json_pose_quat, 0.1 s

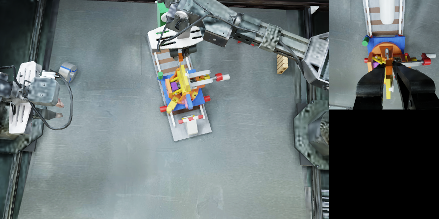R 153 -20 184, 0 1 -100, 28 -96 0, 9. L -14 258 225, -1 -51 -86, 100 -1 -1, 16. Camera -184 7 948, 25 1 -97, 5 -100 1
{"right": {"position": [0.153, -0.020, 0.184], "rotation": [0.002, -0.990, -0.141, -0.002], "gripper": 0.009}, "left": {"position": [-0.014, 0.258, 0.225], "rotation": [0.181, 0.683, 0.682, -0.190], "gripper": 0.016}}

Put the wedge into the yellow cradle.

{"right": {"position": [0.152, -0.020, 0.180], "rotation": [0.001, -0.990, -0.142, -0.001], "gripper": 0.000}, "left": {"position": [-0.015, 0.253, 0.219], "rotation": [0.172, 0.680, 0.689, -0.182]}}
